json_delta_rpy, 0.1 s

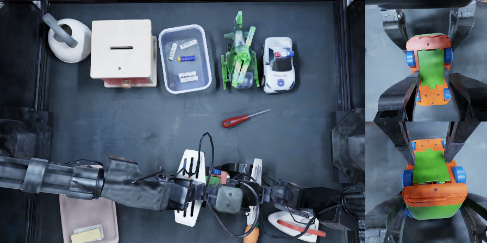R -92 -71 45, 13 82 -55, 99 -16 0, 60. L -89 -38 91, -3 -38 -92, -99 14 -2, 34. Camera -11 -10 749, 11 4 -99, 1 -100 -4

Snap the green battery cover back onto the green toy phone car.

{"right": {"grip": 0.29}, "left": {"position": {"x": 0.3, "y": 0.0, "z": -0.4}, "grip": 0.37}}
